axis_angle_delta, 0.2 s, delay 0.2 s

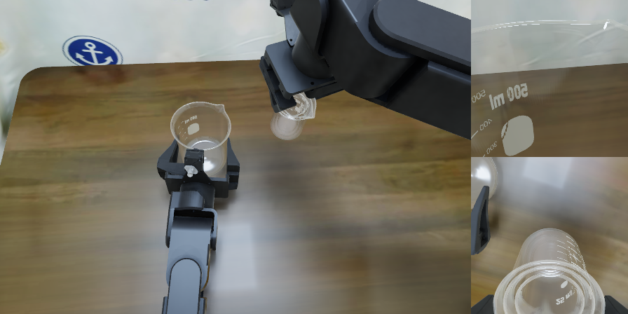R 537 19 237, 9 4 -99, 31 -95 -1, 59. L 555 154 80, 99 -12 -10, -12 -99 0, 87. Camera 279 135 610, 42 -7 -91, -7 -100 4

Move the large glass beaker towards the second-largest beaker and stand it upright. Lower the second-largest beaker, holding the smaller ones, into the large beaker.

right position: -2.7 2.4 -0.1; rotation: -0.10 0.03 0.99 2.7; gripper: 4.8
left position: -3.6 -8.4 -0.4; rotation: -0.01 -0.04 -1.00 11.1; gripper: 7.6
